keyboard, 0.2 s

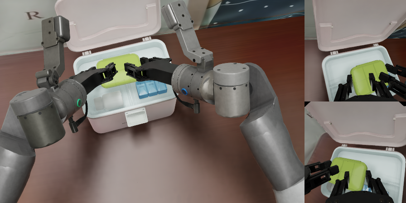R -32 721 394, -64 58 51, 76 39 52, 36. L -105 716 380, 27 67 69, 92 -39 2, 36. Camera 897, 0 92 39, 100 0 0

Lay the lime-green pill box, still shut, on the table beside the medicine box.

R> d7 s22 x1 L> d7 s21 x2
